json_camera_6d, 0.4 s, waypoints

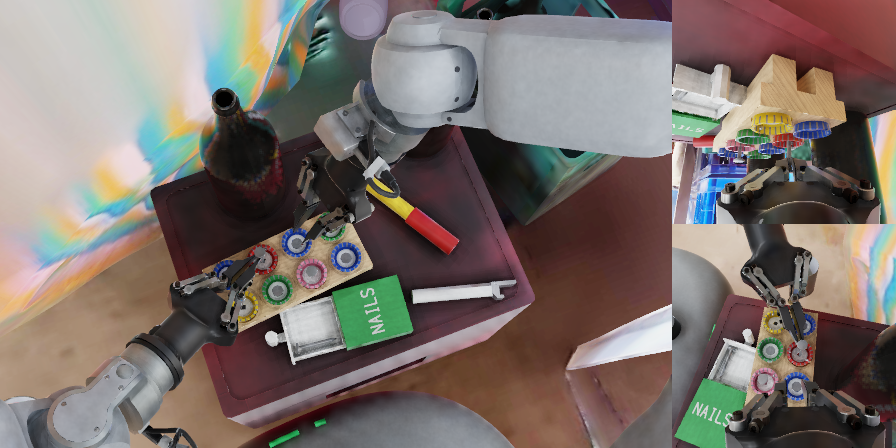R -40 11 980, -41 52 75, -59 -78 22, 16. L -93 41 996, 53 -57 62, -81 -57 16, 4. Camera 1389, 0 -27 -96
{"right": {"position": [-0.040, 0.011, 0.980], "rotation": [-0.702, 0.353, -0.619, -0.585, -0.781, 0.218], "gripper": 0.016}, "left": {"position": [-0.093, 0.041, 0.996], "rotation": [-0.260, 0.589, 0.765, -0.805, -0.570, 0.164], "gripper": 0.004}}

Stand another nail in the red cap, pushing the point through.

{"right": {"position": [-0.039, 0.012, 0.980], "rotation": [-0.701, 0.355, -0.619, -0.587, -0.780, 0.217], "gripper": 0.016}, "left": {"position": [-0.093, 0.044, 1.008], "rotation": [-0.257, 0.586, 0.769, -0.806, -0.569, 0.164], "gripper": 0.000}}
